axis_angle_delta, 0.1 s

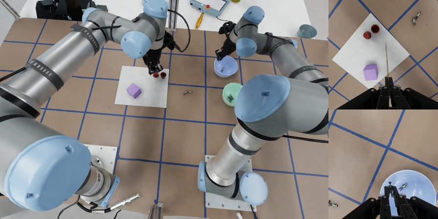R 687 -304 123, 8 10 -99, 43 -90 -6, 12. L 477 81 241, -10 10 -99, -70 -72 -1, 2. Camera 60 -9 883, 33 2 -94, 8 -100 1

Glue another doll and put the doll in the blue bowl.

right position: -0.7 -5.5 2.3; rotation: -0.61 0.56 -0.56 9.2; gripper: 0.0
left position: 0.0 0.0 0.0; gripper: 0.0
